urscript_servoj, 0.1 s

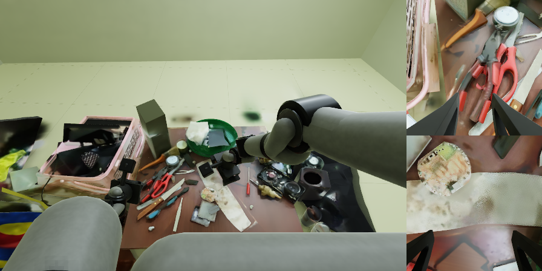R joints -43 -20 -2 4 -91 -14 -34, 509 -10 66, 6 20 -98, 90 42 14, 82. L joints 32 35 12 -119 18 34 -15, 443 304 104, 70 -14 -70, -20 -98 0, 34. Torso joints 216. Base. Camera 64 58 765, 69 0 -72, 0 -100 0
servoj([-0.7536, -0.3451, -0.0394, 0.0719, -1.5890, -0.2505, -0.5876]) # right
rq_move(23) # right
servoj([0.5562, 0.6182, 0.2166, -2.0807, 0.3055, 0.5981, -0.2677]) # left
rq_move(159) # left
set_torso([0.216])
set_base([0.000, 0.000, 0.0000])

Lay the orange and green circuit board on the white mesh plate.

servoj([-0.7228, -0.4021, -0.1070, 0.0719, -1.6571, -0.2218, -0.6192]) # right
rq_move(19) # right
servoj([0.5534, 0.6152, 0.2119, -2.0673, 0.3006, 0.5865, -0.2677]) # left
rq_move(157) # left
set_torso([0.221])
set_base([0.000, 0.000, -0.0006])
